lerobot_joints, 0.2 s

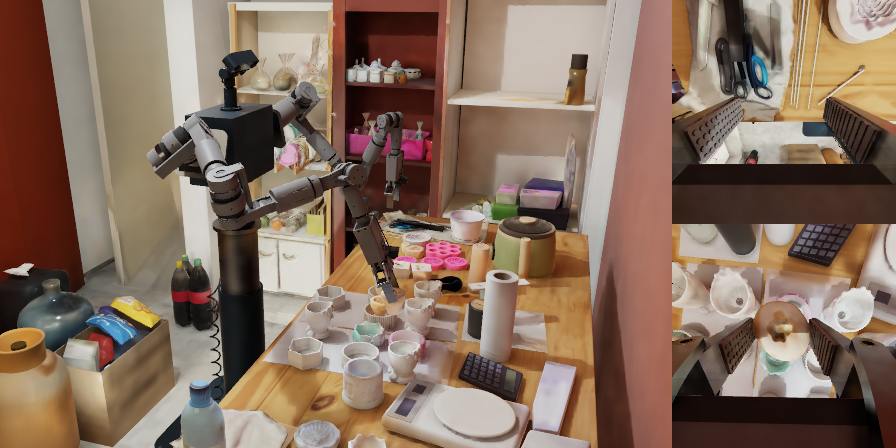R joints -45 41 63 -97 66 84 33, 587 -372 159, 37 7 -92, 18 -98 0, 55. L joints 43 92 -98 -107 -22 150 -27, 372 441 113, -2 2 -100, -1 -100 -2, 81. Camera 932 -1741 851, -32 88 -34, 94 34 0
{"right_j1.pos": -44.5, "right_j2.pos": 40.9, "right_j3.pos": 62.5, "right_j4.pos": -96.6, "right_j5.pos": 65.6, "right_j6.pos": 84.3, "right_j7.pos": 33.0, "right_grip.pos": 69, "left_j1.pos": 43.4, "left_j2.pos": 91.5, "left_j3.pos": -98.1, "left_j4.pos": -107.3, "left_j5.pos": -21.8, "left_j6.pos": 150.0, "left_j7.pos": -27.5, "left_grip.pos": 100}

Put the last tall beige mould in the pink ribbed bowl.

{"right_j1.pos": -46.2, "right_j2.pos": 39.1, "right_j3.pos": 63.1, "right_j4.pos": -97.0, "right_j5.pos": 65.2, "right_j6.pos": 83.7, "right_j7.pos": 33.9, "right_grip.pos": 42, "left_j1.pos": 43.4, "left_j2.pos": 91.5, "left_j3.pos": -98.1, "left_j4.pos": -107.3, "left_j5.pos": -21.8, "left_j6.pos": 150.0, "left_j7.pos": -27.5, "left_grip.pos": 100}
